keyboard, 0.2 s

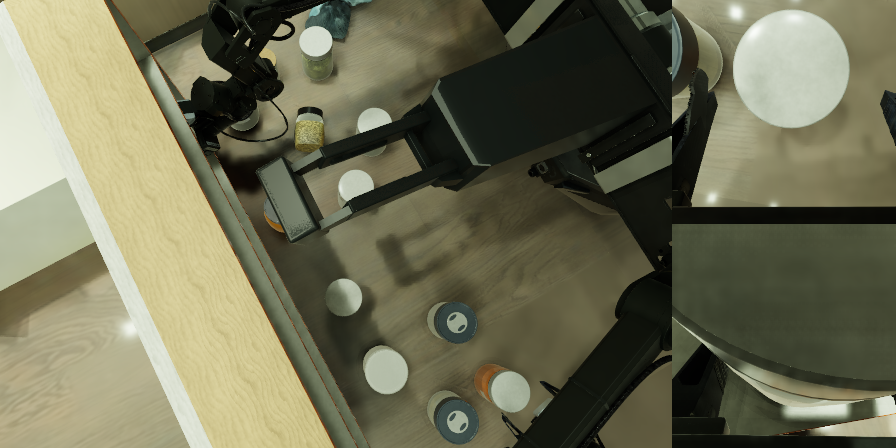R -339 897 345, -82 50 -28, -33 0 95, 82. L 382 912 -202, -35 83 44, 78 0 63, 100. Camera 1055, 0 98 18, 100 0 0

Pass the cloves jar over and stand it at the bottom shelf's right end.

R> r1 s2 x20
